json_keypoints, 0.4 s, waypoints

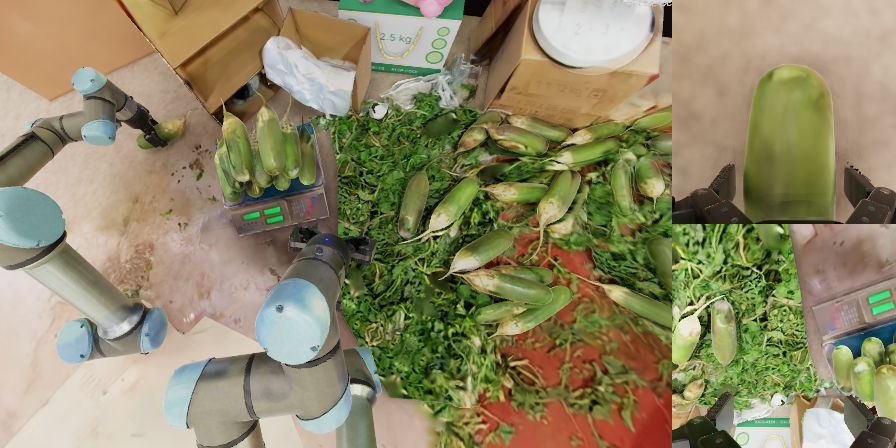R 368 -366 429, 48 -1 -88, 2 100 0, 87. L 679 375 31, 0 0 -100, 81 59 0, 87. Camera 278 -426 1029, 17 11 -98, 16 -98 -8
{"right": {"points": [310.1, -364.5, 534.3, 366.9, -419.5, 429.3, 369.3, -312.2, 429.2]}, "left": {"points": [679.1, 375.1, 151.0, 722.2, 407.1, 31.0, 635.4, 343.7, 31.0]}}

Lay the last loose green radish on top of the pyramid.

{"right": {"points": [310.1, -364.5, 534.3, 366.9, -419.6, 429.3, 369.3, -312.1, 429.2]}, "left": {"points": [678.7, 375.0, 150.8, 705.0, 394.7, 30.7, 651.3, 355.5, 30.9]}}
